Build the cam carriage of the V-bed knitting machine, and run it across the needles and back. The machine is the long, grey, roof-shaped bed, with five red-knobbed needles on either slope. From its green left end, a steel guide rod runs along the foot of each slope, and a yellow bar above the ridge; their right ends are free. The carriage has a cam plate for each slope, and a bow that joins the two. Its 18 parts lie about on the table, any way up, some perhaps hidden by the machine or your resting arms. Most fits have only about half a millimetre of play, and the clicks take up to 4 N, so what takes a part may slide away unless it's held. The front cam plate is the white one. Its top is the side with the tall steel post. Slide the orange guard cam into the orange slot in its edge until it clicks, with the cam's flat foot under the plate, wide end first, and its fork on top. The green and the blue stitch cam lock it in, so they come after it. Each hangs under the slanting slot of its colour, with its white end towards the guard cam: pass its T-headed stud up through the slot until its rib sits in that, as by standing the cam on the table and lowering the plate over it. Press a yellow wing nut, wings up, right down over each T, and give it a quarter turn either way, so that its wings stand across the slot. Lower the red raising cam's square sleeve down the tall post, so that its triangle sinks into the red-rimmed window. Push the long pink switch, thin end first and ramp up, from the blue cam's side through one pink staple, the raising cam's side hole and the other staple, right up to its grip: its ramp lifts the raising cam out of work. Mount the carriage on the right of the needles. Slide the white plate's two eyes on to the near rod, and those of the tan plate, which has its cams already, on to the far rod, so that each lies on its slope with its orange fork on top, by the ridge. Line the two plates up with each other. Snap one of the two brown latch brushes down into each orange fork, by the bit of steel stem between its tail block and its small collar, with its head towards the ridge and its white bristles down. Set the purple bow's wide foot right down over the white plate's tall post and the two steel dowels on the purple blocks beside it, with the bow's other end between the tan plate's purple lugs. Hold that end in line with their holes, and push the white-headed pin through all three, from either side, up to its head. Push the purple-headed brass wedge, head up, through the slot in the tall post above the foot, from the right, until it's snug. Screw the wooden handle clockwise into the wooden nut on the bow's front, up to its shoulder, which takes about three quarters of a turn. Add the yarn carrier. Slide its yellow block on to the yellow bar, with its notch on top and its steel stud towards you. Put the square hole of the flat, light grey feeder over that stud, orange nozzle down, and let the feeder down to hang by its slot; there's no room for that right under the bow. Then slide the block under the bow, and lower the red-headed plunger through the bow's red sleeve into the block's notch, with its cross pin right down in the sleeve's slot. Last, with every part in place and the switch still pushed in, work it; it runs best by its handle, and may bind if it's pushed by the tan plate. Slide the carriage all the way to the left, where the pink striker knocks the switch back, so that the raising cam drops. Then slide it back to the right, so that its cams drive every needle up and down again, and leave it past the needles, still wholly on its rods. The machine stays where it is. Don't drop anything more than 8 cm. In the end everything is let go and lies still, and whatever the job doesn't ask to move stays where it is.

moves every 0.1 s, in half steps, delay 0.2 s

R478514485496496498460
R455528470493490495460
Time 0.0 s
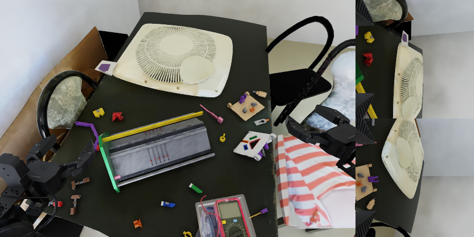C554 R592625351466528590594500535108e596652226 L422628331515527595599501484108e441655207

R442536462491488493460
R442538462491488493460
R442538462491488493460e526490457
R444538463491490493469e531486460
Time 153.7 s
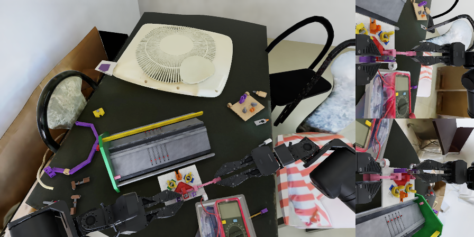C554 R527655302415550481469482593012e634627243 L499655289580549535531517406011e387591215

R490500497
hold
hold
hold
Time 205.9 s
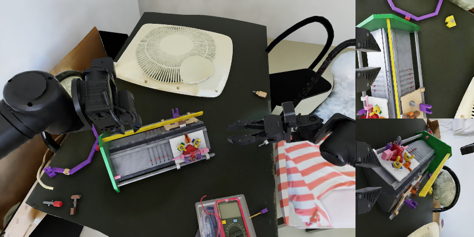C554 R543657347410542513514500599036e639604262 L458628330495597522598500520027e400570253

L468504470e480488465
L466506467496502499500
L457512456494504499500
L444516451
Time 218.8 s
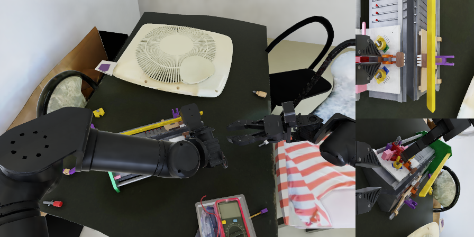C554 R543657347410542513514500599036e639604262 L509663336487591539595500531010e439575283

L496506499
L496506499
L496506499
L494506501
L494506501
L496506499
L496506499
L496506499
L498502500500500500514
L500500500500500500507
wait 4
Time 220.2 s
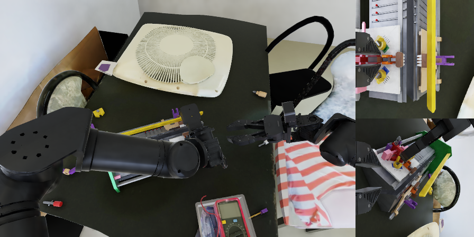C554 R543657347410542513514500599036e639604262 L508663337487591539595500531016e439574283

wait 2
L503482492
L506464485
L508452487
L503452490
L493432495
L484412496
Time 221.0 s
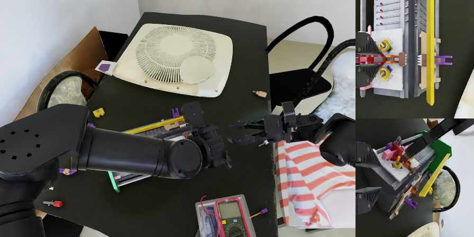C554 R543657347410542513514500599036e639604262 L509654333486591539595501532016e437569281

L468398502502504500514
L455398502502508500514
L435402504502510500511
L427410501502514502505
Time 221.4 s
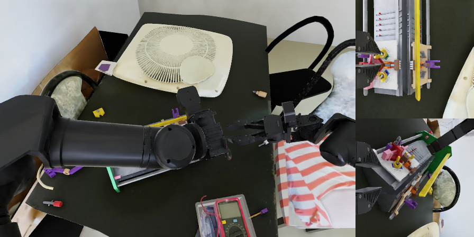C554 R543657347410542513514500599036e639604262 L503638333487591539596501529025e430563276

L425432501502512502500
L433452502502508500500e442496452
L436464500502508502500
L460476499
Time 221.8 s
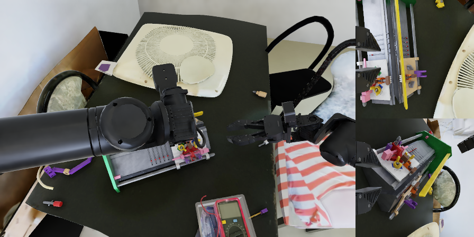C554 R543657347410542513514500599036e639604262 L487623333489591540598502520029e416558266

L455480502502504500500
L441482501500508502500
L425478503500508502500
L454486500
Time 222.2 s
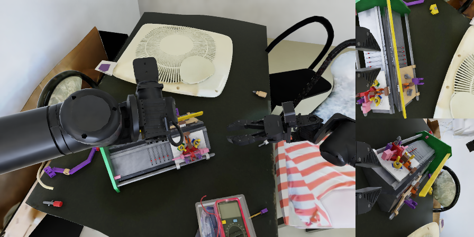C554 R543657347410542513514500599036e639604262 L479620333490591541599503516029e410558260

L451494502502504500500
L440500498500508500500
L421500500500506500500e466506453
L451498502e481496471
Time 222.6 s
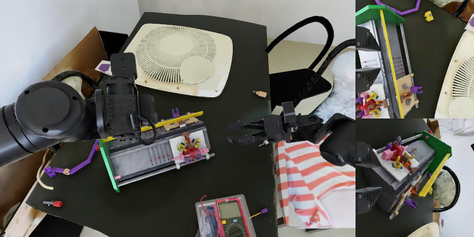C554 R543657347410542513514500599036e639604262 L466618333492591542599504511029e403560252

L452504500500504502500
L440512498500508502500
L421516500500506502500
L452510498
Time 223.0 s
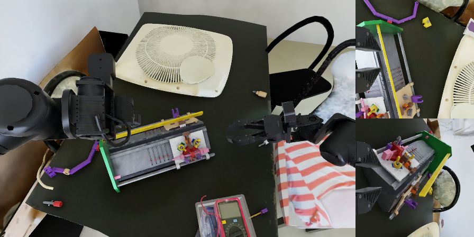C554 R543657347410542513514500599036e639604262 L456619333493590542600505507029e399561246

L456514498500504500500
L446524499500508502500
L428532499500506502500
L456522496
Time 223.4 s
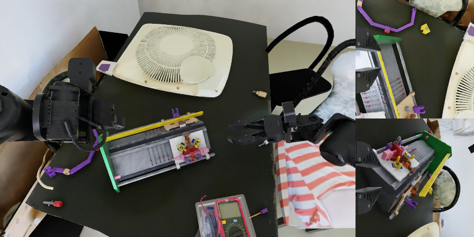C554 R543657347410542513514500599036e639604262 L445622333493590543600506503029e395565241

L460528497498504500500
L452538498498508502500
L436548496498506502500
L462530495
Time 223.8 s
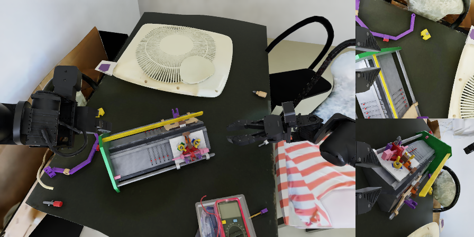C554 R543657347410542513514500599036e639604262 L435628333495590543600507498030e393568238

L466536496498502500500
L460548497500506500500
L448560493498506502500
L470538494
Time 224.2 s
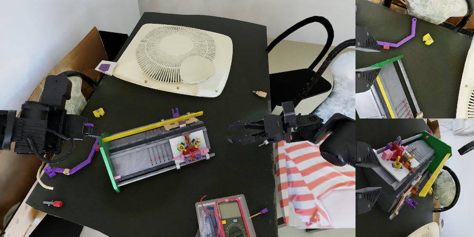C554 R543657347410542513514500599036e639604262 L427636333496590544600507495030e391572235

L474540495498504500500
L468554496500506500500
L461568493498506502500
L479546493
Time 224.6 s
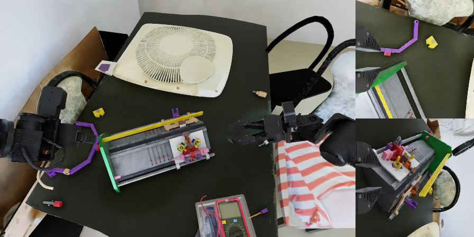C554 R543657347410542513514500599036e639604262 L419647333497590544599508490030e390575232

L482546496e497524494
L478558499500502500500e497528494
L477570493498504500500
L485548494
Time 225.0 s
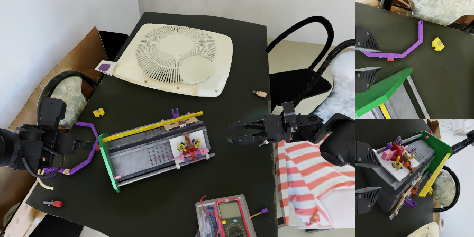C554 R543657347410542513514500599036e639604262 L415655333497590543599509488030e389579231

L491540495
L492538497
L493540495
L492532497
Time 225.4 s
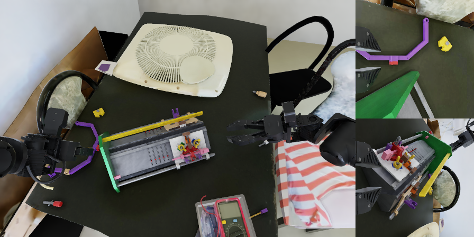C554 R543657347410542513514500599036e639604262 L413665333497590543599509487030e389582231

L494526497
L496520498
L498518498
L498516498
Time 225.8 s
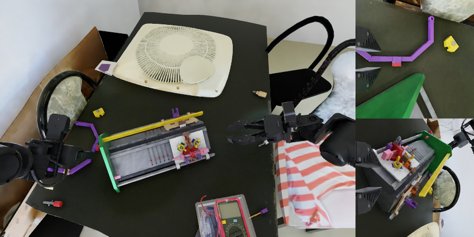C554 R543657347410542513514500599036e639604262 L412669333497590543599509487030e389583231

L498516498
L496516499
L498512500
L500506498
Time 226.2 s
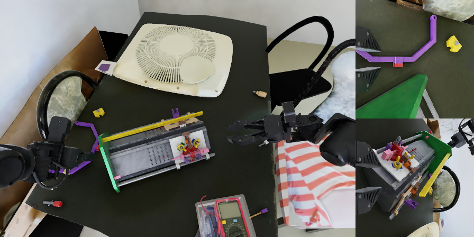C554 R543657347410542513514500599036e639604262 L411672333497590543599509487030e389583231

hold
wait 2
L501516506
L500528512
L499530510
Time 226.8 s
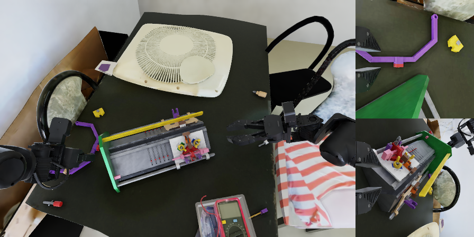C554 R543657347410542513514500599036e639604262 L412673333497590543599509487030e389584232

L497524508
L499520508
L499518508
L499510504
